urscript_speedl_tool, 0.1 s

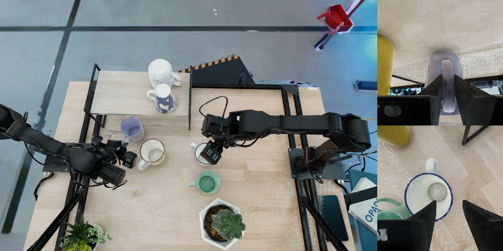R 91 759 218, -30 95 6, 59 14 80, 34. L -269 822 239, 30 70 65, -90 -2 44, 12. Camera 899, -1 93 36, 100 1 0

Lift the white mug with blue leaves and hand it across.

speedl(in_tool([-0.002, 0.015, 0.048, 0.00, 0.00, 0.00]), a=5) # right
rq_move(147) # right
speedl(in_tool([-0.071, 0.094, 0.071, -0.37, 0.00, -0.37]), a=5) # left
rq_move(255) # left
